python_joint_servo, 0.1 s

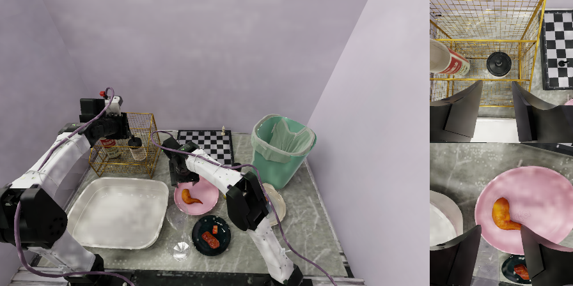R joints 47 133 124 -61 10 32, 352 59 93, 35 12 -93, 25 -97 -3, 60. L joints 2 96 91 -30 1 1, 481 320 256, 83 0 -56, 0 -100 0, 43. Camera -99 -64 803, 70 0 -71, 3 -100 2
right.servo_j([0.821, 2.326, 2.165, -1.072, 0.171, 0.554])
right.gripper.move(0.060)
left.servo_j([0.027, 1.682, 1.595, -0.517, 0.018, 0.020])
left.gripper.move(0.043)

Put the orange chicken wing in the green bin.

right.servo_j([0.832, 2.326, 2.097, -1.052, 0.187, 0.558])
right.gripper.move(0.058)
left.gripper.move(0.044)
